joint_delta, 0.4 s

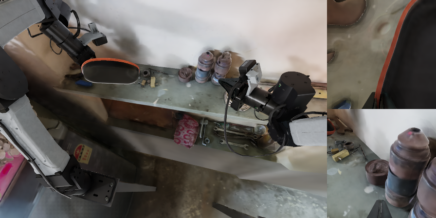R joints 19 112 39 59 -39 -8, 388 -64 100, 51 84 -19, 85 -52 -1, 0. L joints 18 118 101 -73 15 52, 388 392 101, 7 -24 -97, -56 -81 16, 5. Camera 54 -3 554, 41 20 -89, 23 -97 -11

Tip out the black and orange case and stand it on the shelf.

L553495382591716418495
